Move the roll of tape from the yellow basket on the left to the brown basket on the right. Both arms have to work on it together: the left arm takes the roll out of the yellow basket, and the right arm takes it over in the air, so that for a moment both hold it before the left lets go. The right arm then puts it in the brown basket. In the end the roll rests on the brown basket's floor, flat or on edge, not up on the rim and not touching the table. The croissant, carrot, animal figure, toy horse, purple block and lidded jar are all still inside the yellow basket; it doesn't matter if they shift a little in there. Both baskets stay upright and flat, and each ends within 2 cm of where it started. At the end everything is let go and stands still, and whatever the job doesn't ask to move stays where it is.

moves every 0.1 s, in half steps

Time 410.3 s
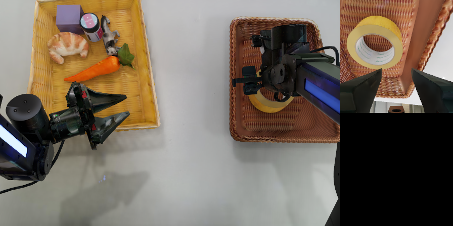C575 R554698321497596528400500492046 L478677301592516535505586448045

hold
hold
hold
hold
hold
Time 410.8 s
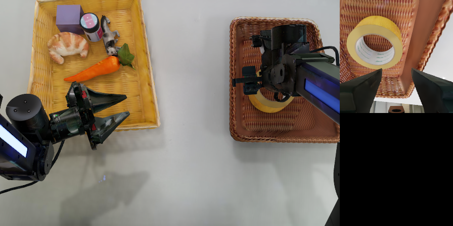C575 R554698321497596528400500492046 L478677301592516535505586448045

done
